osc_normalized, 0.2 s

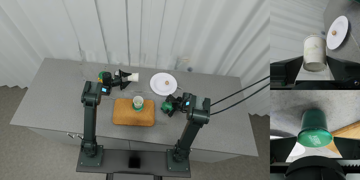R 348 -239 80, 36 43 -83, -77 64 0, 85. L 512 57 199, 45 -88 -16, -34 -1 -94, 58. Camera -150 -9 1169, 50 3 -87, 5 -100 0

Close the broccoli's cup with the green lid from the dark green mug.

[-0.002, 0.000, -0.003, 0.000, 0.000, 0.000, -1.00, 0.000, 0.000, 0.000, 0.000, 0.000, 0.000, -0.31]
